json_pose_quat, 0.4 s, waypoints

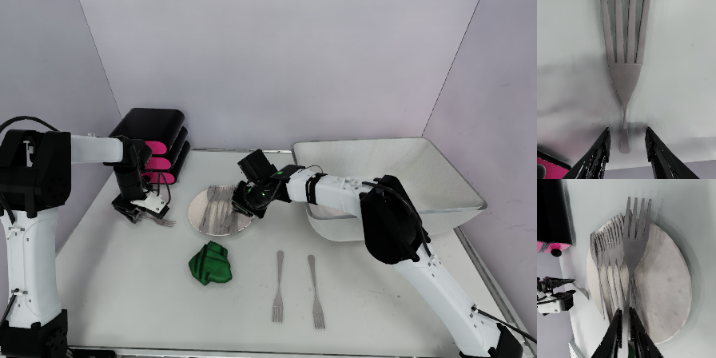R 413 101 53, 34 55 -76, -11 -78 -61, 8. L 410 401 14, 2 12 -99, -97 25 1, 41. Camera -166 4 677, 75 1 -66, 3 -100 2
{"right": {"position": [0.413, 0.101, 0.053], "rotation": [0.313, -0.932, 0.109, -0.146], "gripper": 0.008}, "left": {"position": [0.410, 0.401, 0.014], "rotation": [0.046, -0.610, 0.790, 0.040], "gripper": 0.041}}

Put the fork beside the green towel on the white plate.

{"right": {"position": [0.411, 0.106, 0.052], "rotation": [0.324, -0.930, 0.109, -0.138], "gripper": 0.000}, "left": {"position": [0.407, 0.394, 0.001], "rotation": [0.034, -0.604, 0.795, 0.034], "gripper": 0.042}}
